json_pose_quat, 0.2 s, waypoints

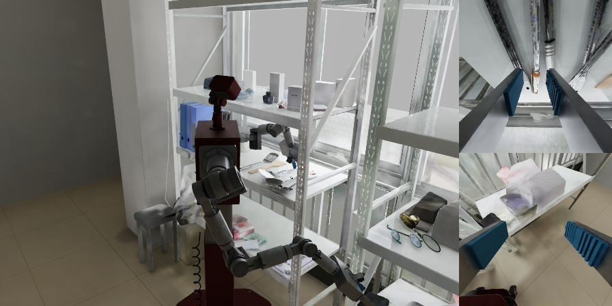R 516 -390 -106, 74 -3 -67, -3 -100 2, 74. L 429 411 76, 34 23 -91, -57 82 -1, 30. Base. Head 50 46. Camera -21 -1387 825, 3 94 -34, 100 -4 0
{"right": {"position": [0.516, -0.390, -0.106], "rotation": [0.013, 0.915, -0.008, 0.403], "gripper": 0.074}, "left": {"position": [0.429, 0.411, 0.076], "rotation": [0.199, -0.290, 0.934, 0.059], "gripper": 0.030}, "base": [0.000, 0.000, 0.000], "head": [0.868, 0.798]}

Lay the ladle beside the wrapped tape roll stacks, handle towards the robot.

{"right": {"position": [0.517, -0.390, -0.106]}, "left": {"rotation": [0.200, -0.290, 0.934, 0.060], "gripper": 0.028}}
